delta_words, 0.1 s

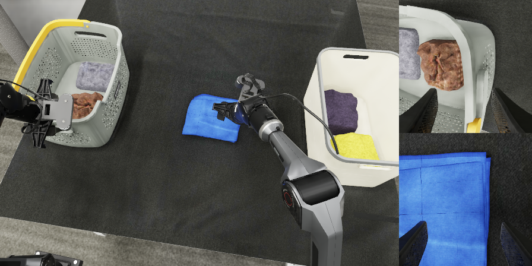R 112 857 512, -9 89 44, 96 19 -19, 71. L -358 712 416, 13 92 36, -6 37 -93, 51. Camera 922, 0 89 46, 100 0 0

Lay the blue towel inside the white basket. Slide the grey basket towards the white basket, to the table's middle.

R right 9 down 38 away 7 tipnear 1 cw 1 close 1 L right 3 down 25 away 5 tipnear 7 tipright 1 close 1
